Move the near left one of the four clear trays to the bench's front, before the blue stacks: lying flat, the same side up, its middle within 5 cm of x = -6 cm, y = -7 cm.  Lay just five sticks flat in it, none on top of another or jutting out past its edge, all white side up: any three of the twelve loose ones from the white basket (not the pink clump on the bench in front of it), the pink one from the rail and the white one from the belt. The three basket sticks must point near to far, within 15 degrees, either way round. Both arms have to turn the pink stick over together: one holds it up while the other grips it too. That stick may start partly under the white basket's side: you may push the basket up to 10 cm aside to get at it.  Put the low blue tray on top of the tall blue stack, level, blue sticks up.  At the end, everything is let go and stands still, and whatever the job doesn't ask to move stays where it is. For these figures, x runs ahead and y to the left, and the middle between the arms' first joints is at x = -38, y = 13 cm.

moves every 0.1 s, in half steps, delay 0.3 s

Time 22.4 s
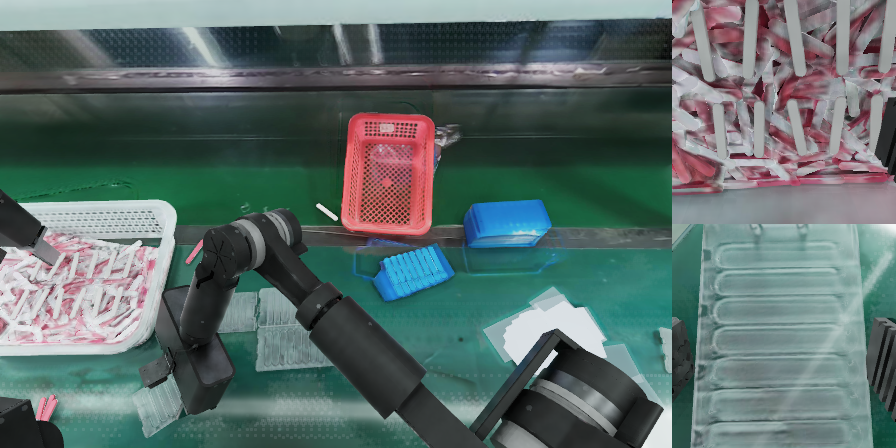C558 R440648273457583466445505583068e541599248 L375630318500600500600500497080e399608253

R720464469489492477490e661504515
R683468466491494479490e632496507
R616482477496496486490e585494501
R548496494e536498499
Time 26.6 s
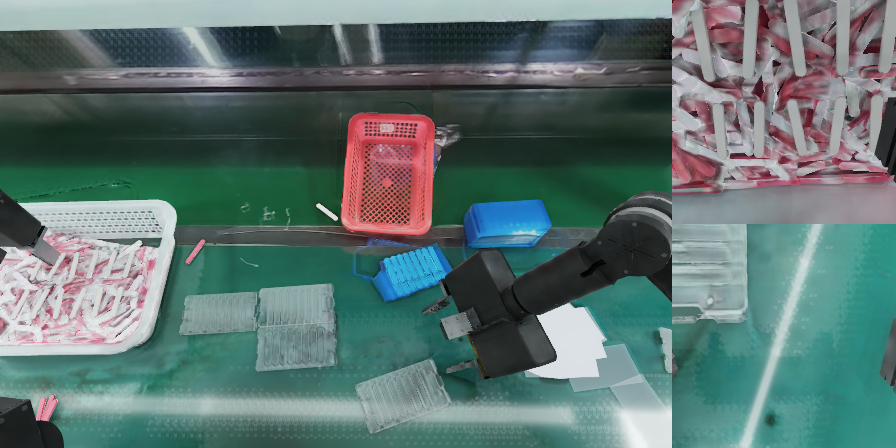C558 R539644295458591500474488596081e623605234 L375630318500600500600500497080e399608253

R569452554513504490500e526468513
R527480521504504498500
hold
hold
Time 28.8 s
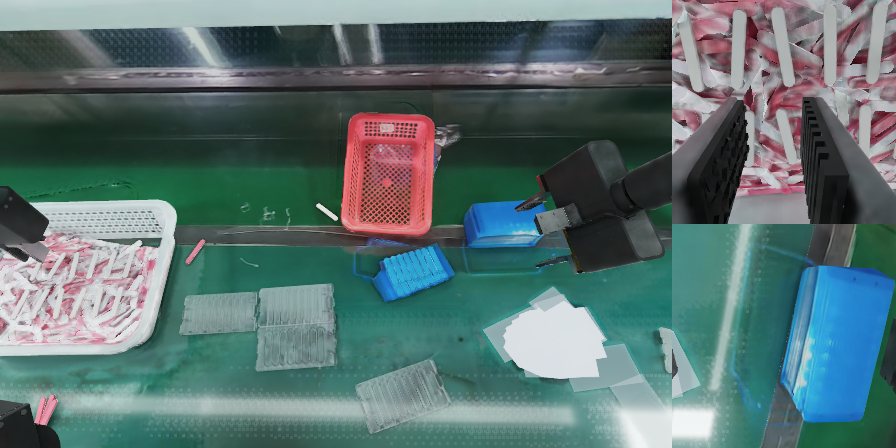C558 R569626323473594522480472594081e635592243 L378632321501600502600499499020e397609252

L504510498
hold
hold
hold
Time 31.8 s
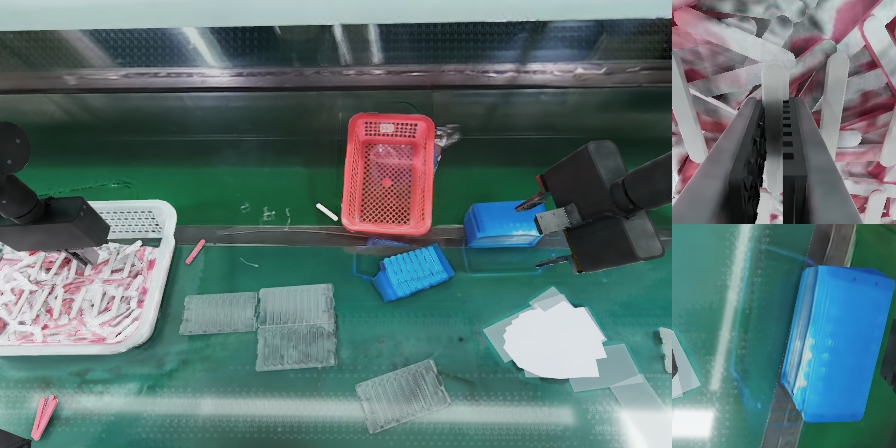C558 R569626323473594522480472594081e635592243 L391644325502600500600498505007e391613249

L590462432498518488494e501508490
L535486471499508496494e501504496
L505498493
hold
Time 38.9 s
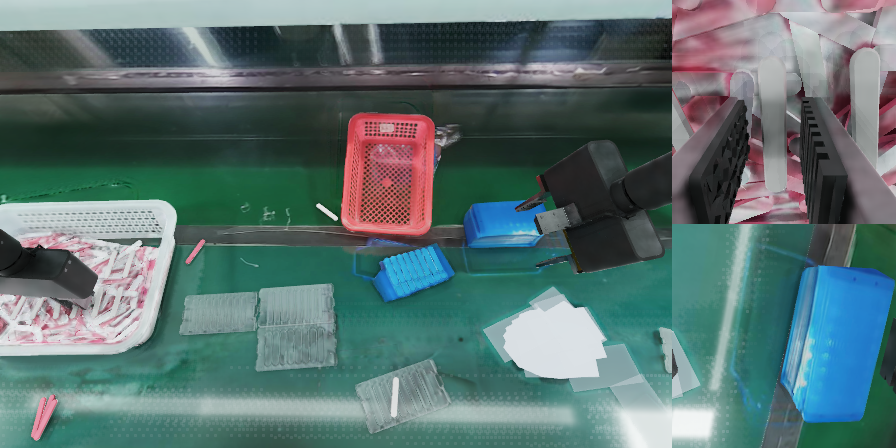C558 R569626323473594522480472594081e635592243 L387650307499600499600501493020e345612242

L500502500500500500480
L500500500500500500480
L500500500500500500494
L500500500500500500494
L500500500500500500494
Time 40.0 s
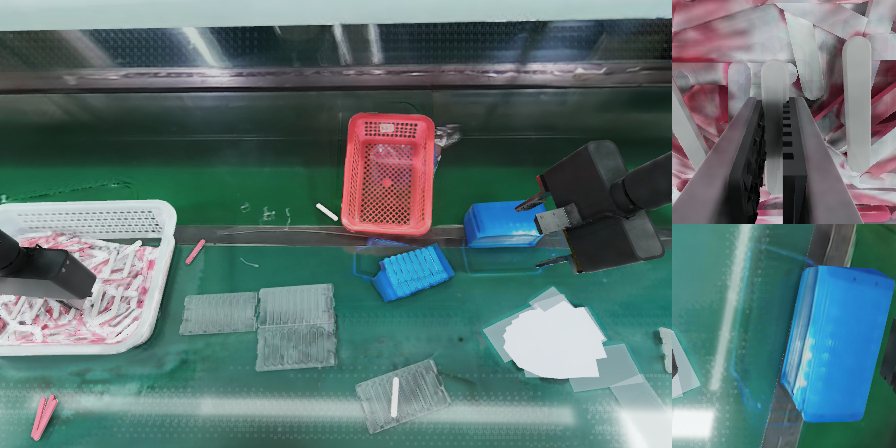C558 R569626323473594522480472594081e635592243 L387648307499600499600501493007e346612242

hold
L547482502500502498494e527498521
L643438502499508492494e583486568
L711396497501516490494e628468600
L675400497503516494494e614462586
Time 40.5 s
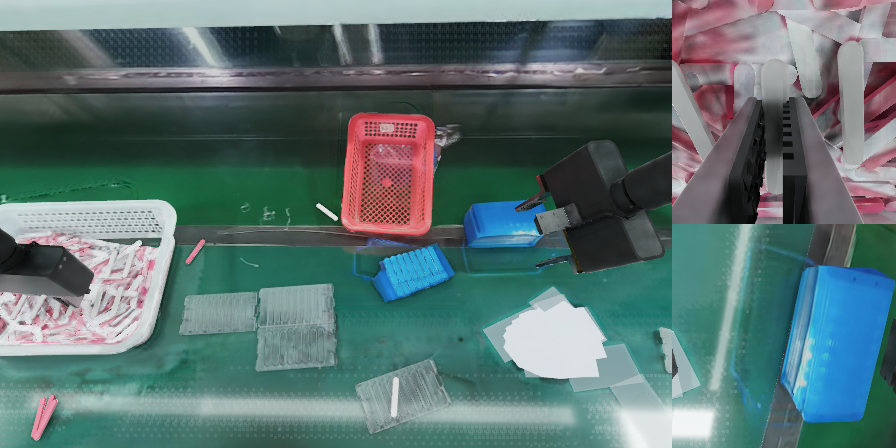C558 R569626323473594522480472594081e635592243 L388646307499600499600501493007e348611245

L583446503503510496494e556478541
L521486503
hold
hold
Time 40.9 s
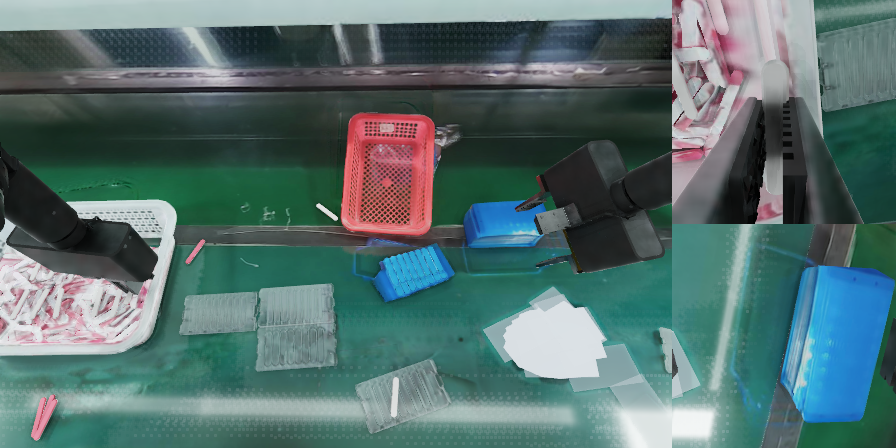C558 R569626323473594522480472594081e635592243 L421630306504600499599496485007e366607259

hold
L526510495e514504498
L594536478497500494494e550510494
L677564453493500489494e595518484
L742576420492500485494e634516475
L780568391494502483494e655510466
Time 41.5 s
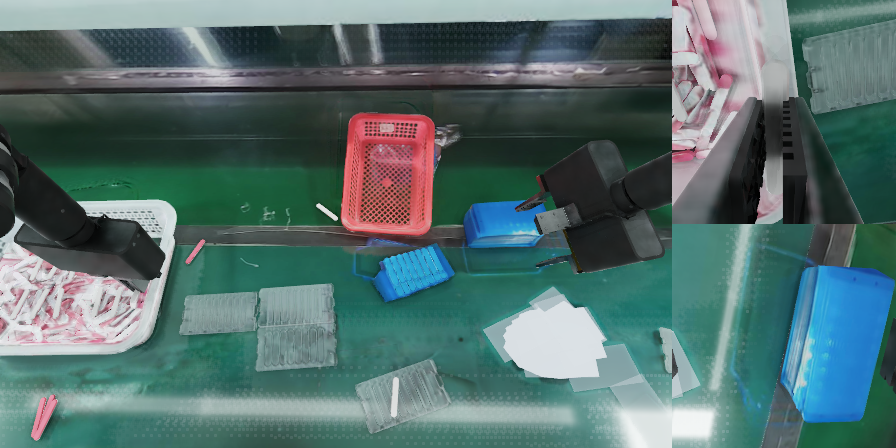C558 R569626323473594522480472594081e635592243 L426631306504600499599495486007e371607260

L782546373496504482494e658496461
L756522372500504482494e646486459
L700502391504504485494e616482463
L622494428503504492494e574486476
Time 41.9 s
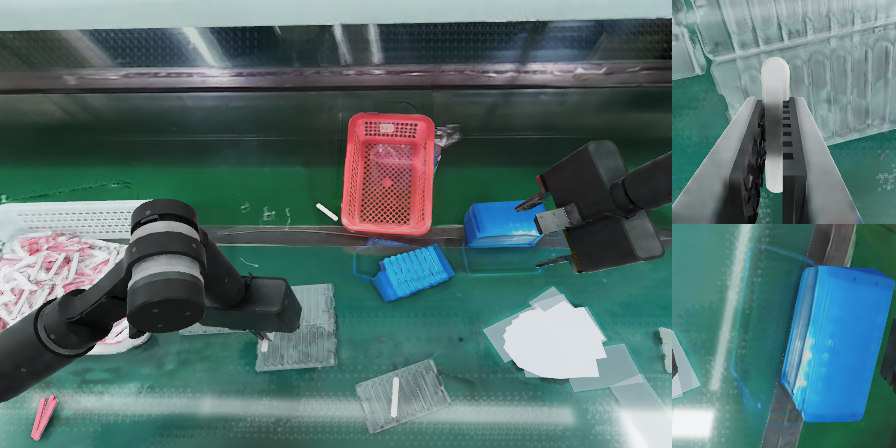C558 R569626323473594522480472594081e635592243 L476646289516599495598484488007e395609255

L547494470e529492490
L513498490e501496506
Le492496513
Le492496513
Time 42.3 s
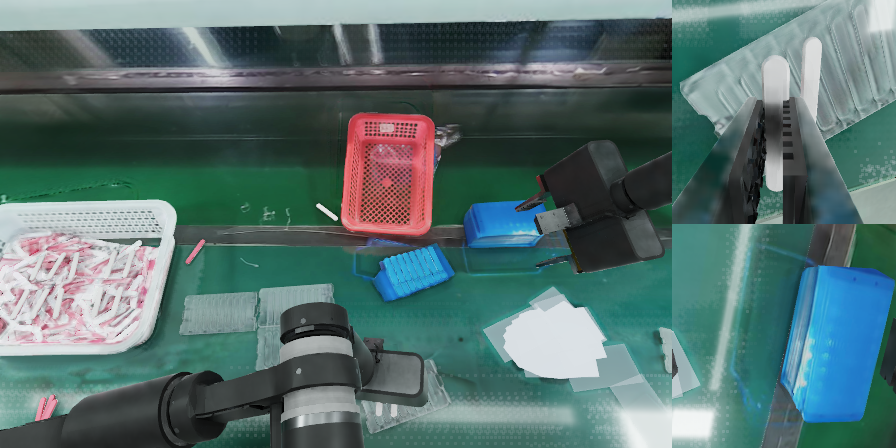C558 R569626323473594522480472594081e635592243 L512647271525597497596475485007e417607248

Le492496513
L500512500e494504501
L498536500e484506502
L496542499e480506505
L496524499e485502510
L498506498e490496515
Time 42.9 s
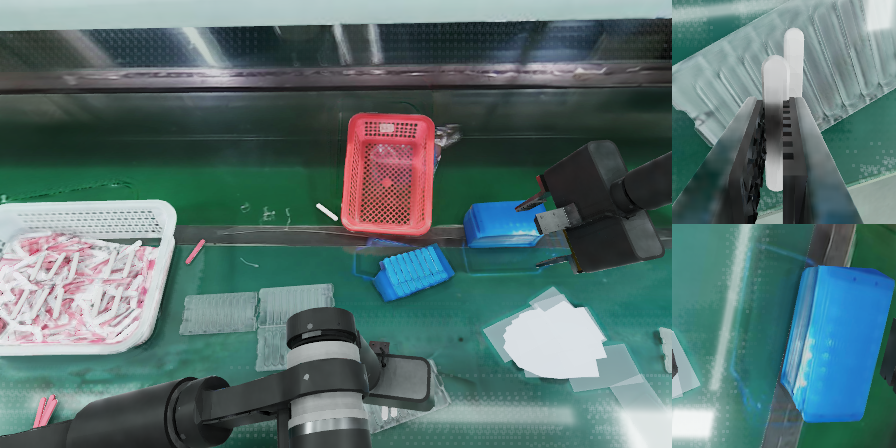C558 R569626323473594522480472594081e635592243 L513648271525597496596475485007e418607246

Le490494515
Le490494517
Le490494517
Le490494517
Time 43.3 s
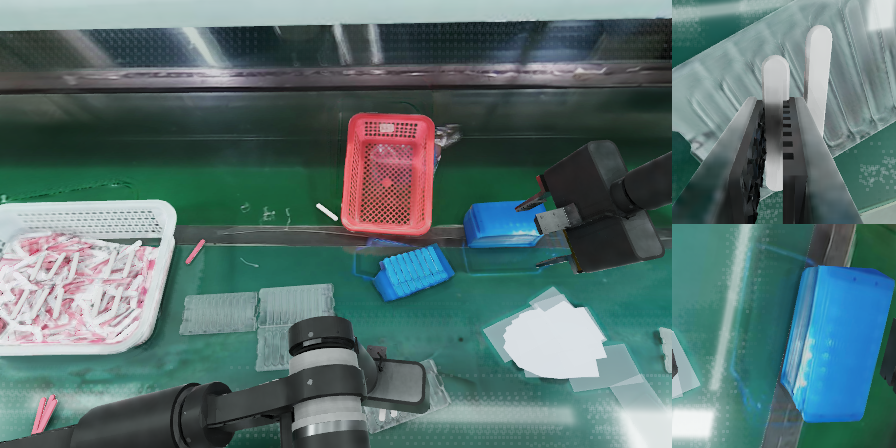C558 R569626323473594522480472594081e635592243 L512653270525597496596475485007e417608245

L500498502e500500500
L500490502e501498504
L500488500e501496506
L500494500e499498504
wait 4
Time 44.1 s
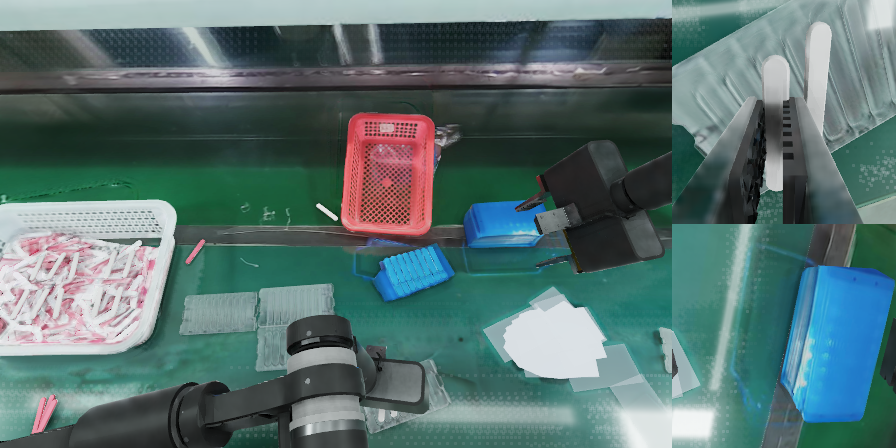C558 R569626323473594522480472594081e635592243 L512652270525597496596475485007e417608245

L498488502500498500514
L494476503500498500513
L496480502500500498506
L498492502e506504487
Le508504485
L501500496
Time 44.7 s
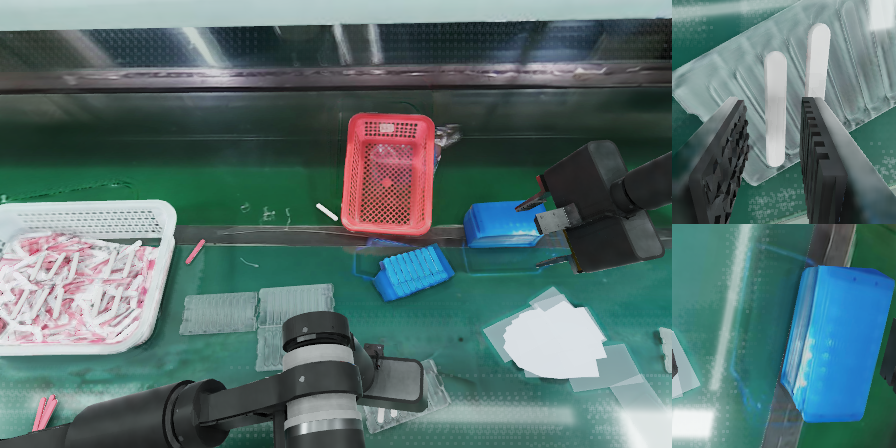C558 R569626323473594522480472594081e635592243 L511649270525597496596475486020e417608246

hold
hold
hold
L477502513500500502500e489502506
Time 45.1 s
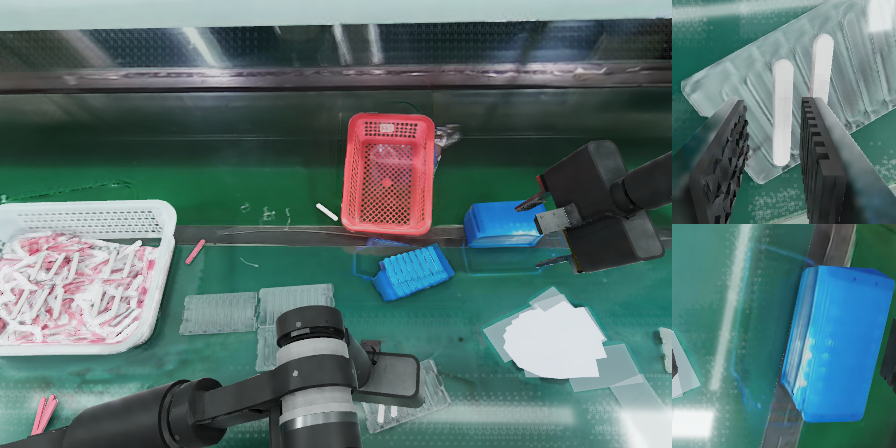C558 R569626323473594522480472594081e635592243 L510649271525597497596475486020e416609245

L415506547497496508500e450508523
L338502590496492515500e405510543
L272488622496490517500e364508556
L231460638500486518500e339496563
L221432633506486517500e332480560
L238414611508488515500e343468551
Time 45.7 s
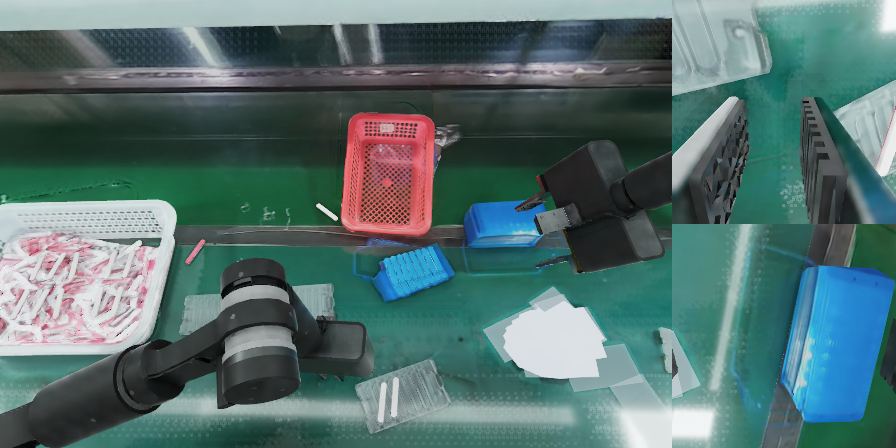C558 R569626323473594522480472594081e635592243 L488648283518598494598481489020e404610250

L286416578509490511500e371466535
L367442547509494507500e418474521
L446476519504496503500e467488508
L489494506
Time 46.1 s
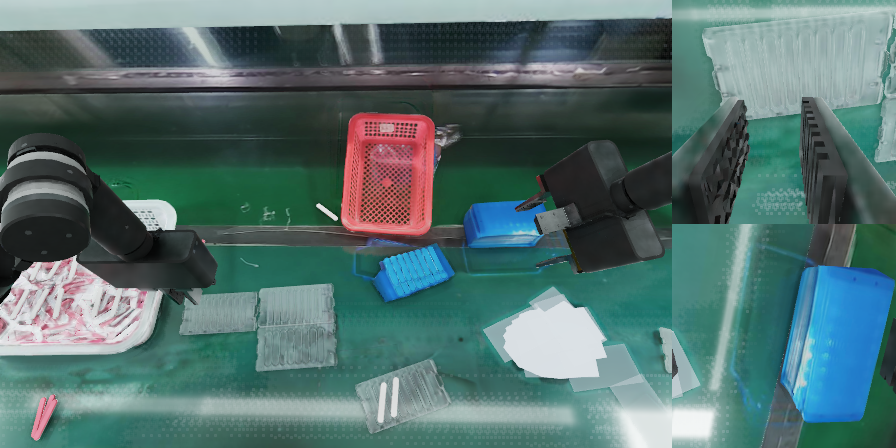C558 R569626323473594522480472594081e635592243 L434634306508600497600492496020e375607260

hold
hold
hold
L452526522498496502500e467502492
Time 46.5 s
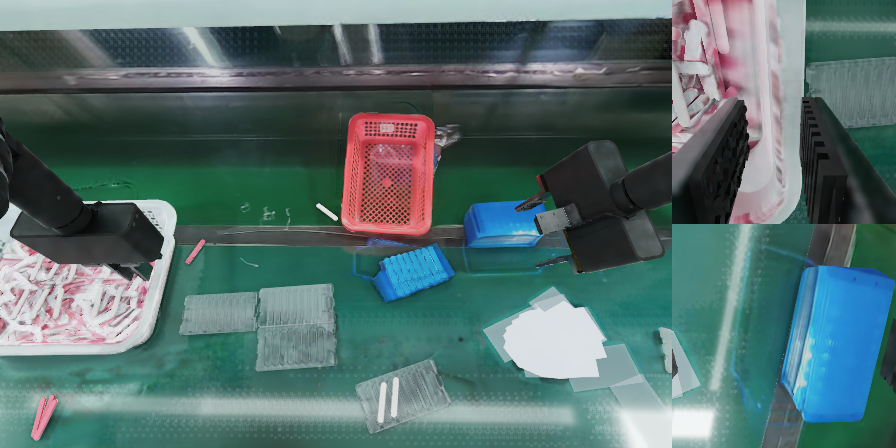C558 R569626323473594522480472594081e635592243 L422629311505600500600495498020e363604262

L341580567497482506500e399500471
L237612589498470512500e348492449
L317568550497480510500e401492464
L374536522499486508500e439490478
L437518514500494502500e468496486
L468506504
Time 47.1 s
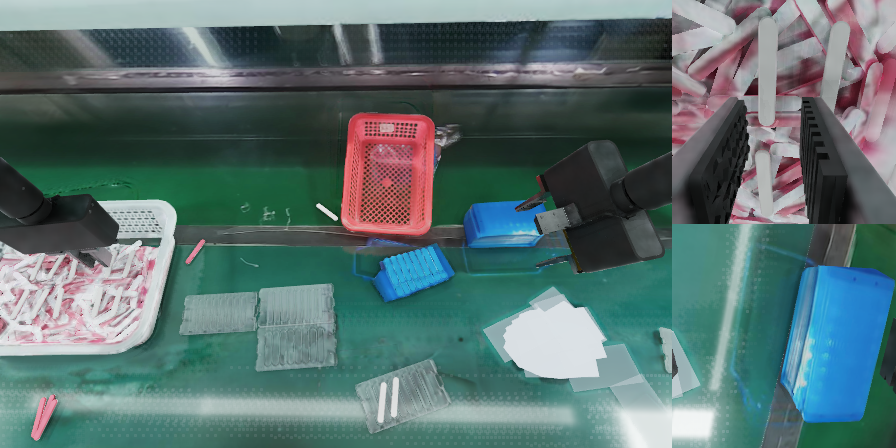C558 R569626323473594522480472594081e635592243 L391643323501600499600499510020e348603257

hold
hold
hold
L500510500e499504496
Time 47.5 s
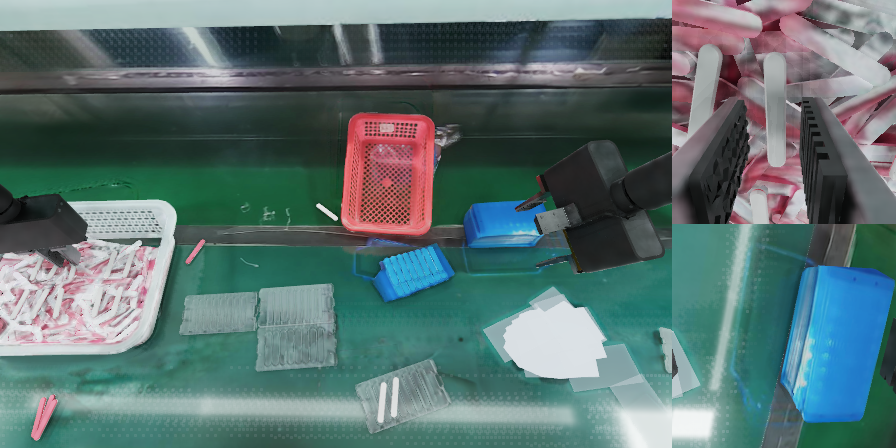C558 R569626323473594522480472594081e635592243 L378646325499600499599501515020e340602254

L502526498e501508490
L503530494e500510488
L501518496e501506492
L500504498
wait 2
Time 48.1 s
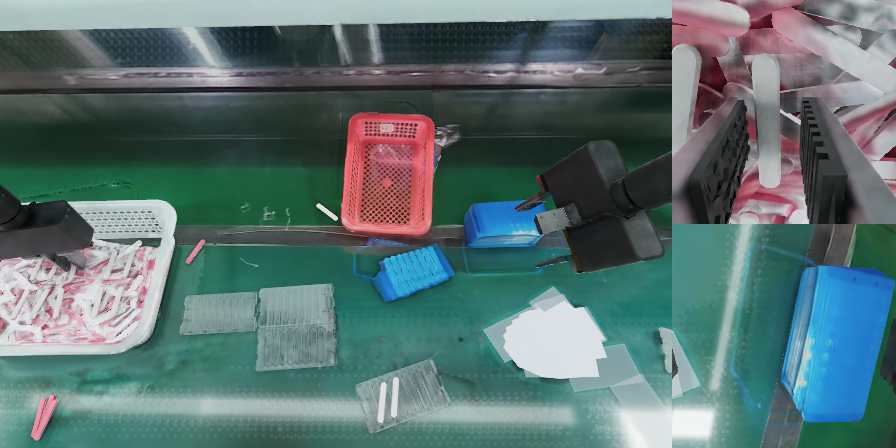C558 R569626323473594522480472594081e635592243 L379650325499600500599501514020e341603253

hold
L500502500500502500480
L500502500500502500480
L500500500500500500494
L500500500500500500494
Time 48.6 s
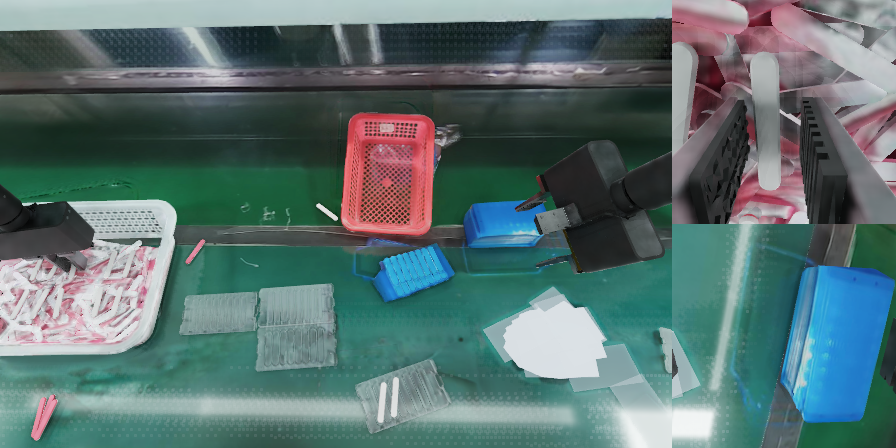C558 R569626323473594522480472594081e635592243 L379650325499600499599501514013e341603253

L500500500500500500494
L500488500
L498476500
L499478504
L499488504
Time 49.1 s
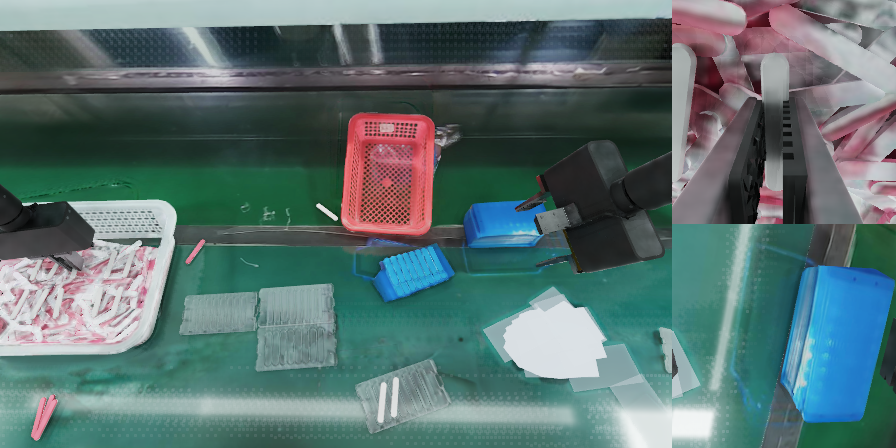C558 R569626323473594522480472594081e635592243 L379650325499600499599501514007e341603253

hold
hold
hold
L563482486499506496494e528506511
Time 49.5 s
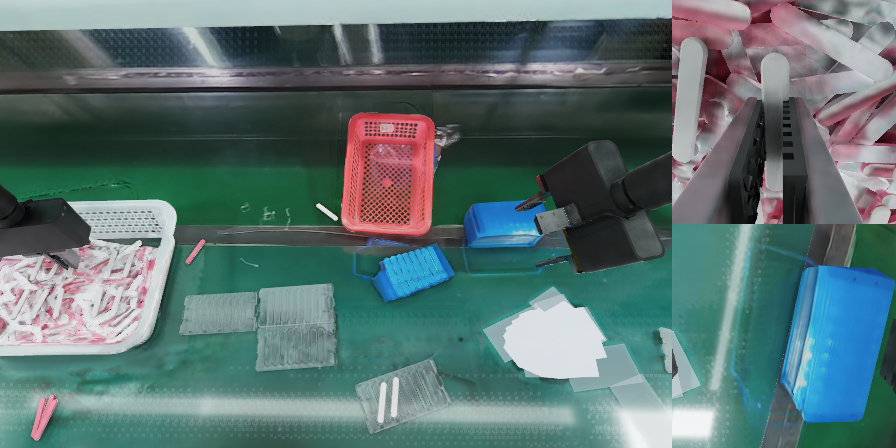C558 R569626323473594522480472594081e635592243 L379647325499600499599501513007e342603254

L695436447500520488494e591512533
L779392411504532481494e639512548
L678424443504522485494e593504530
L604448462505514489494e561500518
L550472477501506496494e532498510
